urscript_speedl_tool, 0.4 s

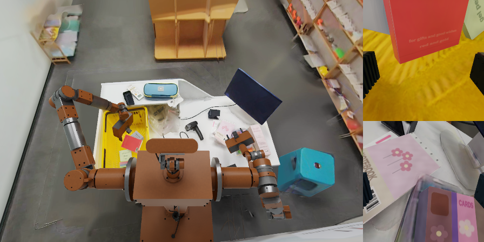R 361 1219 557, 0 64 77, 87 -38 32, 88. L -381 1262 565, -14 97 -19, -42 -24 -88, 77. Camera 1370, 1 88 47, 100 -1 0

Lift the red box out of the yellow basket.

speedl(in_tool([0.000, 0.000, 0.000, 0.00, 0.00, 0.00]), a=5) # right
rq_move(0) # right
speedl(in_tool([-0.004, 0.002, 0.004, -0.03, -0.01, 0.00]), a=5) # left
rq_move(32) # left
